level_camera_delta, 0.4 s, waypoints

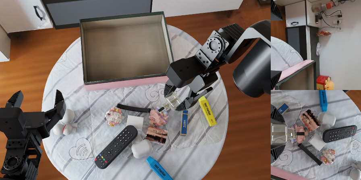R 108 663 246, -34 91 -25, -57 0 82, 39. L -260 651 275, -4 30 95, 100 1 4, 94. Camera 754, 0 92 39, 100 0 0

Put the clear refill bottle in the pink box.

R458496650500553500461 L511501492498502501500
